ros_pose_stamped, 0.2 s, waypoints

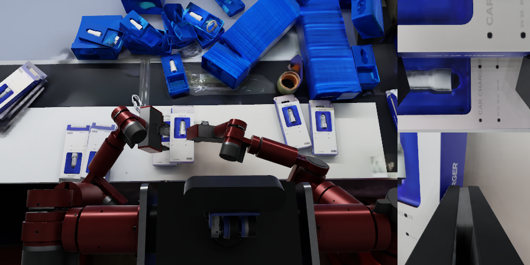R 337 67 65, 11 46 -88, 4 -89 -46, 0. L 342 188 67, 0 -40 -92, -100 1 0, 78. Camera -16 48 1285, 29 1 -96, -1 -100 -1
right_pose: {position: {x: 0.3373, y: 0.0668, z: 0.0648}, orientation: {x: -0.970, y: -0.008, z: -0.058, w: 0.237}}
right_gripper: {position: 0.0000}
left_pose: {position: {x: 0.3421, y: 0.1884, z: 0.0665}, orientation: {x: 0.689, y: -0.695, z: 0.146, w: 0.144}}
left_gripper: {position: 0.0779}

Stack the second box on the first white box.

right_pose: {position: {x: 0.3365, y: 0.0904, z: 0.0656}, orientation: {x: -0.968, y: -0.006, z: -0.059, w: 0.242}}
left_pose: {position: {x: 0.3420, y: 0.2102, z: 0.0667}, orientation: {x: 0.687, y: -0.697, z: 0.147, w: 0.147}}
